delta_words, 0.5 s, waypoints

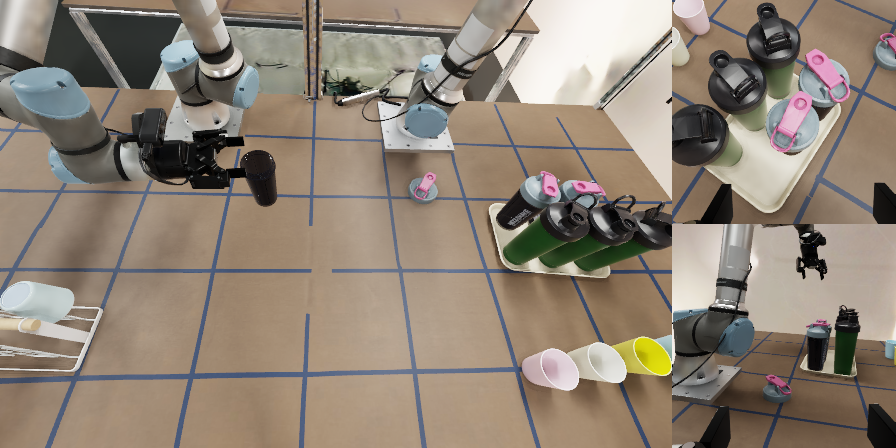R -158 450 416, 97 8 21, 21 -5 -98, 88. L 745 347 478, -39 89 -24, -52 0 85, 88. Camera 709, 5 86 50, 100 -6 0

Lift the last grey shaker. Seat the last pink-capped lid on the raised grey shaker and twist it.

R left 86 down 70 away 52 ccw 9 tipleft 11 open 1 L right 0 tipaway 0
